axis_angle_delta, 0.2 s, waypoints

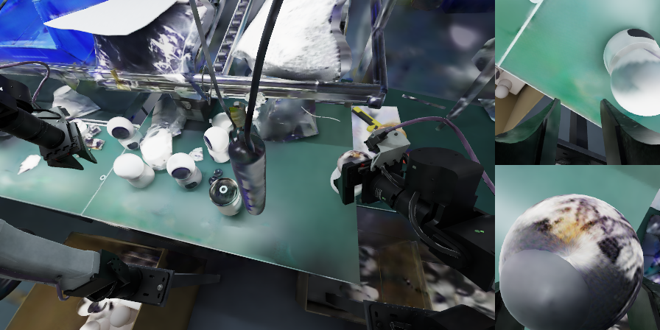R 302 -212 242, 78 34 -53, 40 -92 -1, 79. L 282 537 276, 20 13 -97, 57 -82 0, 37. Camera 60 -24 695, 49 16 -86, 13 -99 -11

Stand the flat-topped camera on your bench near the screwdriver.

right position: 0.4 2.7 1.4; rotation: 0.24 -0.60 0.76 4.3; gripper: 3.7
left position: 1.5 3.7 -1.1; rotation: 0.43 -0.61 0.67 4.4; gripper: 3.8
